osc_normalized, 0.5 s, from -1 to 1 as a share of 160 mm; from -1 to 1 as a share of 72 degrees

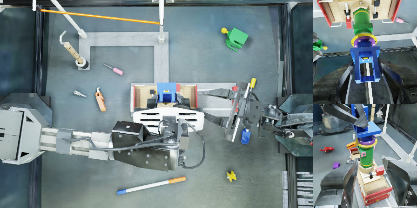R 58 -100 197, 28 94 -22, 96 -28 3, 38. L 68 -11 236, 51 2 -86, 0 100 2, 36. Camera -3 4 857, 8 2 -100, 1 -100 -2

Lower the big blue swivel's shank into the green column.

[0.000, 0.000, 0.000, 0.000, 0.000, 0.000, -0.33, 0.005, 0.002, -0.088, 0.000, 0.000, 0.000, 1.00]
